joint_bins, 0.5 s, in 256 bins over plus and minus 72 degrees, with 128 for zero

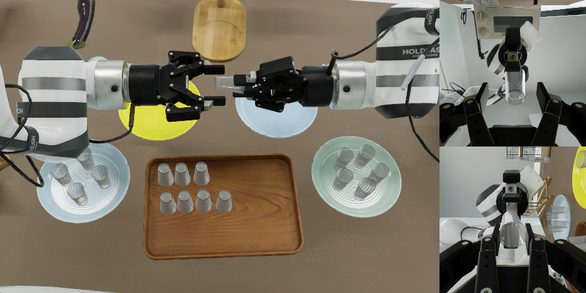R joints 21 16 -7 -126 99 95 -53, 477 -18 193, -9 100 1, -1 1 -100, 33. L joints -28 9 5 -134 -109 102 -34, 474 14 196, 8 -100 1, 100 8 0, 68. Camera -16 3 850, 49 1 -87, 6 -100 2

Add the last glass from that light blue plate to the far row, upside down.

128 128 128 128 128 128 128 0 128 128 127 128 128 128 128 197
